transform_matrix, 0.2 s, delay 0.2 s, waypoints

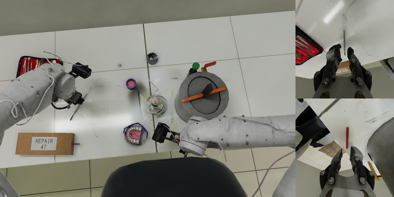R 246 -144 53, 1 1 -100, 88 -47 0, 24. L 457 269 56, 0 0 -100, -56 -83 0, 17. Camera 188 6 993, 26 -3 -97, -10 -100 0
right matrix: 0.473 0.881 0.009 0.246 0.881 -0.473 0.014 -0.144 0.017 0.001 -1.000 0.053; gripper: 0.024
left matrix: 0.827 -0.562 0.004 0.457 -0.562 -0.827 0.002 0.269 0.002 -0.004 -1.000 0.056; gripper: 0.017

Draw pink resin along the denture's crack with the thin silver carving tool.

right matrix: 0.477 0.879 0.009 0.245 0.879 -0.477 0.002 -0.151 0.006 0.007 -1.000 0.052; gripper: 0.025
left matrix: 0.828 -0.560 0.004 0.456 -0.560 -0.828 0.002 0.269 0.002 -0.004 -1.000 0.055
